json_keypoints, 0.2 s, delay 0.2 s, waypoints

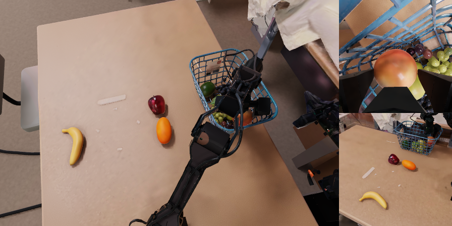R 305 -393 99, -10 -29 -95, 46 84 -30, 74. Camera 4 -15 842, 45 -13 -88, -26 -97 1
{"arm": {"points": [317.9, -358.3, 213.4, 283.8, -432.3, 113.5, 326.8, -353.7, 84.9]}}

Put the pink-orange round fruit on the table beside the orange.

{"arm": {"points": [270.8, -268.6, 316.7, 271.9, -340.6, 217.1, 290.9, -294.8, 198.3]}}
